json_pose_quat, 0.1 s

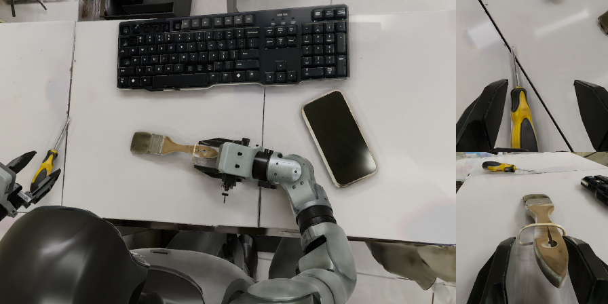R 189 43 29, 13 98 -15, 99 -14 -5, 37. L 157 341 62, 70 -40 -59, -52 -85 -5, 56. Camera 146 -200 848, 6 23 -97, 5 -97 -23
{"right": {"position": [0.189, 0.043, 0.029], "rotation": [0.441, -0.584, -0.485, -0.479], "gripper": 0.037}, "left": {"position": [0.157, 0.341, 0.062], "rotation": [0.104, 0.854, -0.252, 0.443], "gripper": 0.056}}

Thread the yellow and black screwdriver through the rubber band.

{"right": {"gripper": 0.033}, "left": {"position": [0.149, 0.351, 0.059], "rotation": [0.101, 0.861, -0.226, 0.445], "gripper": 0.057}}
